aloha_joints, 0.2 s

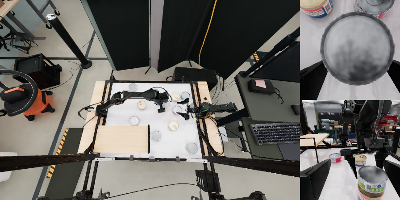R joints 9 2 0 1 15 1, 10 -218 181, 11 99 -1, 99 -11 -1, 80. L joints 8 139 125 -52 0 0, 72 -106 81, 6 -42 -91, -99 -13 0, 78. Camera -305 -3 1023, 41 1 -91, 2 -100 -1
[0.131, 2.419, 2.184, -0.902, -0.007, 0.005, 0.98, 0.154, 0.026, 0.004, 0.014, 0.259, 0.014, 1.00]

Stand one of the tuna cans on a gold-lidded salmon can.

[0.130, 2.430, 2.132, -0.844, -0.011, -0.001, 0.78, 0.154, 0.026, 0.004, 0.014, 0.259, 0.014, 1.00]
